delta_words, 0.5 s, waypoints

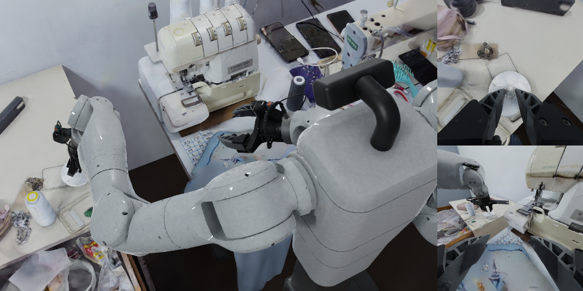R 28 1057 809, -84 40 36, 39 0 92, 78. L -374 1203 791, -37 92 11, 25 -1 97, 19. Camera 1178, 0 81 58, 100 0 0

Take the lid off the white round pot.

R right 0 tipaway 0 open 1 L right 1 down 14 away 1 tipaway 0 close 19
